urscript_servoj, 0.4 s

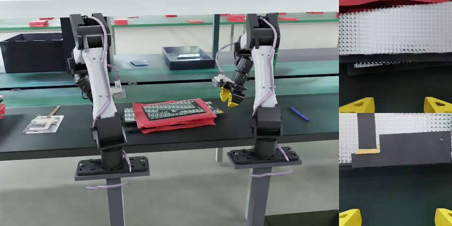R joints -9 125 94 -65 -23 -111, 393 -227 40, -3 40 -92, 98 18 4, 56. L joints 17 113 70 -56 32 108, 323 242 32, 4 -54 -84, -100 -5 -2, 38. Camera -805 158 522, 91 -11 -40, -12 -99 0
servoj([-0.1545, 2.1738, 1.6328, -1.1347, -0.3970, -1.9310]) # right
rq_move(103) # right
servoj([0.3037, 1.9639, 1.2252, -0.9778, 0.5534, 1.8768]) # left
rq_move(151) # left

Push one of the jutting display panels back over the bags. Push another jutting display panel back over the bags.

servoj([-0.1458, 2.1951, 1.6317, -1.1690, -0.4010, -1.9300]) # right
rq_move(107) # right
servoj([0.3045, 1.9754, 1.2211, -1.0046, 0.5884, 1.8847]) # left
rq_move(153) # left
